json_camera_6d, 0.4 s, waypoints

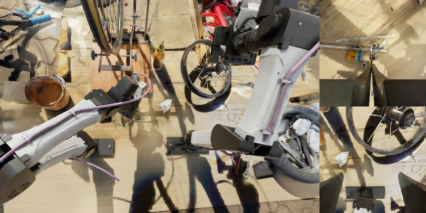R 215 -159 514, -12 -23 97, 99 3 13, 87. L -117 28 677, 32 6 95, 83 46 -31, 2. Camera 712, 12 -26 -96
{"right": {"position": [0.215, -0.159, 0.514], "rotation": [0.055, -0.973, -0.225, 0.991, 0.025, 0.131], "gripper": 0.087}, "left": {"position": [-0.117, 0.028, 0.677], "rotation": [0.451, -0.888, -0.095, 0.834, 0.457, -0.308], "gripper": 0.002}}

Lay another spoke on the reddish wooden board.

{"right": {"position": [0.215, -0.159, 0.514], "rotation": [0.055, -0.973, -0.226, 0.991, 0.025, 0.131], "gripper": 0.087}, "left": {"position": [-0.131, 0.013, 0.688], "rotation": [-0.239, -0.969, -0.065, 0.943, -0.216, -0.253], "gripper": 0.000}}
